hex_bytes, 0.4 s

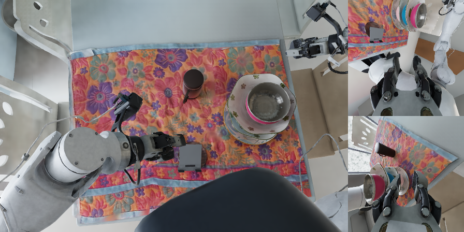R 362 858 419, -77 63 13, 57 58 59, 31. L 3 686 104, 71 67 20, 63 -74 22, 32. Camera 1035, 0 97 24, 100 0 0

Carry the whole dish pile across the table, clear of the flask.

6CE84D7F28317B0892C3E7F07D9A6181B8F677CC4B
